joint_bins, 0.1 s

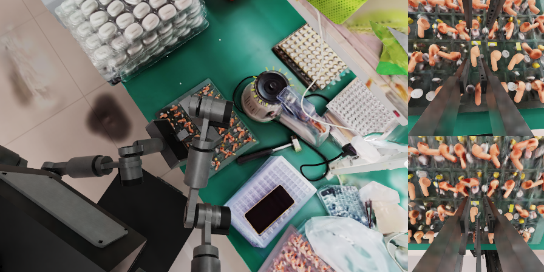R joints 142 -116 -97 -57 -14 110 42, 504 -83 49, 7 -4 -100, -38 -92 1, 18. L joints -82 -122 152 -87 38 81 -31, 460 -57 27, 49 -27 -83, -41 -91 5, 13. Torso joints 595. Base. Camera 327 -194 903, 19 12 -98, 53 -85 0

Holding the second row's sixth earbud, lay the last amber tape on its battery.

131 128 129 128 128 130 127 51 128 127 128 127 128 130 129 36 128 128 128 128
